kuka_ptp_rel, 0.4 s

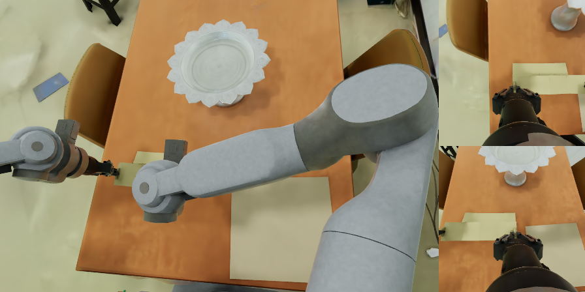R joints 19 74 -82 115 152 17 75, 355 15 105, 31 -1 -95, -3 -100 0, 9. L joints -55 -31 126 -120 -146 22 -42, 364 281 103, 15 0 -99, -2 -100 0, 9. Camera 159 -186 849, 36 20 -91, 8 -98 -18

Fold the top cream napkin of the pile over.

R: PTP_REL {A1 -1.13, A2 -0.06, A3 -1.00, A4 -3.77, A5 -0.74, A6 -2.63, A7 -2.41}
R: GRIP(0.0)
L: PTP_REL {A1 4.50, A2 -3.36, A3 -1.85, A4 4.49, A5 0.13, A6 -0.72, A7 2.86}
L: GRIP(0.0)
